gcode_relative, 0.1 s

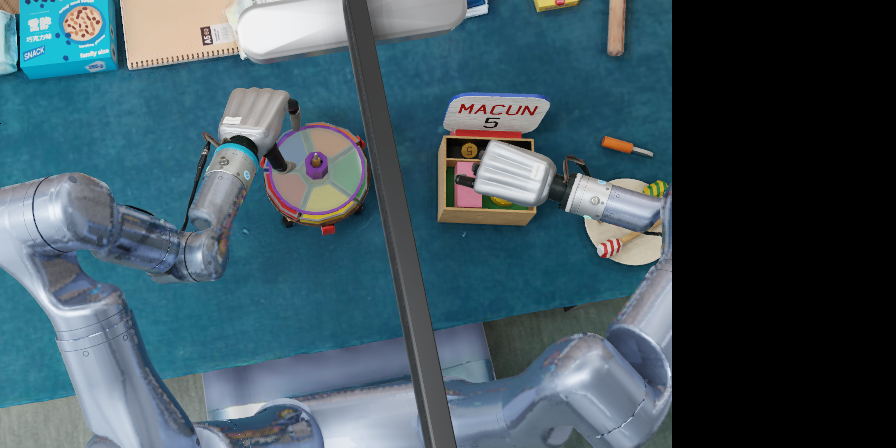R 357 -244 113, 20 21 -96, 29 92 26, 47, tips -11 97 126, -23 132 147, -29 85 92, -45 83 82, -60 78 70. L 417 44 221, -12 -47 -87, 96 -27 2, 51, tips -1 87 124, 15 129 146, 19 66 66, 34 65 59, 50 71 53. Camera -5 43 1221, 28 -4 -96, -15 -99 0

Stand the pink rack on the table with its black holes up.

T1 G91 G1 X0.4 Y-0.3 Z-1.7 A-0.6 B1.9 C1.8 S53.6
T2 G91 G1 X0.0 Y0.0 Z0.0 A0.0 B0.0 C0.0 S55.5
